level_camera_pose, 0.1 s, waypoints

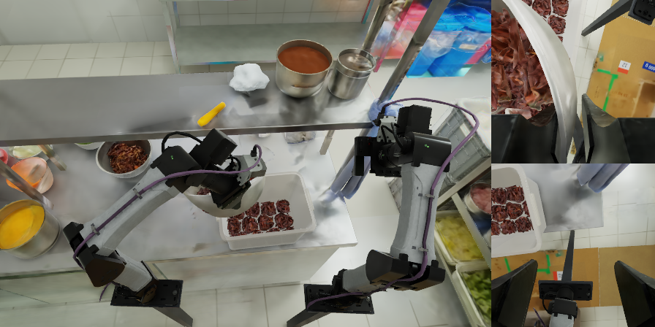R 367 666 430, 0 86 51, 100 2 -2, 87. L -4 703 349, 63 77 8, 30 -15 -94, 17. Camera 1117, 2 83 56, 100 -3 0
R592667357500586551600502498087 L499676337563577508530485406017

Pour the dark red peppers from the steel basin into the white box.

L513670337572569506530476408000
